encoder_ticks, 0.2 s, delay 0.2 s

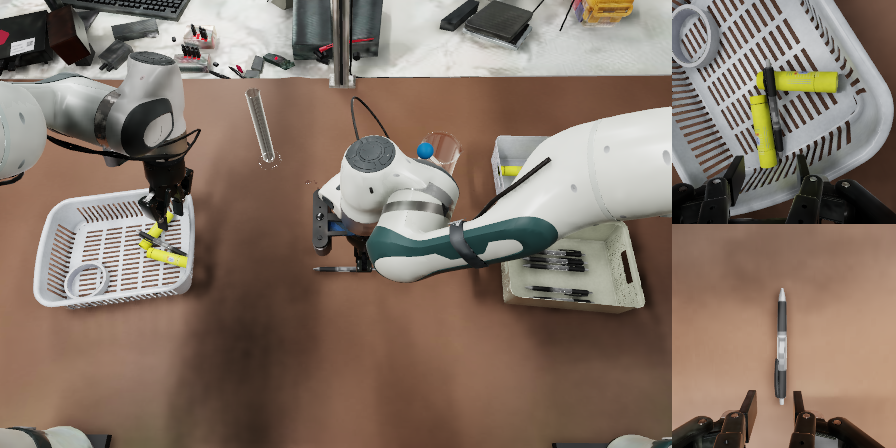R joints 21 35 32 -108 -25 135 -25, 397 -34 81, 0 0 -100, 100 2 0, 34. L joints -36 21 16 -116 -2 115 -85, 470 372 113, -31 17 -93, 87 -35 -36, 47. Camera 8 -1 937, 48 2 -88, 2 -100 -2
2284,2445,2414,823,1758,3586,1764,34,1644,2288,2225,727,2027,3360,1075,47

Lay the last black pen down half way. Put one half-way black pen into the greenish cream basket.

2351,2543,2380,928,1728,3572,1793,26,1587,2157,2308,420,2332,3755,839,26
